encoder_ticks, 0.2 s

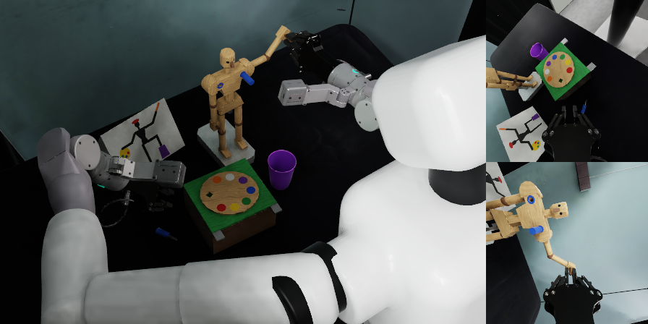R joints 48 48 -71 -111 -8 48 -20, 568 -109 296, 99 17 -2, 5 -17 98, 9. L joints -72 53 80 -70 -13 -33 -70, 445 242 110, -3 -57 -82, -78 53 -33, 21. Camera -246 435 1118, 55 -29 -79, -46 -89 1
2595,2593,1236,785,1958,2593,1818,9,1231,2646,2960,1251,1904,1669,1251,21

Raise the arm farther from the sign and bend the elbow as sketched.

2633,2595,1199,780,1922,2625,1853,0,1184,2529,3084,1422,1842,1639,1141,26
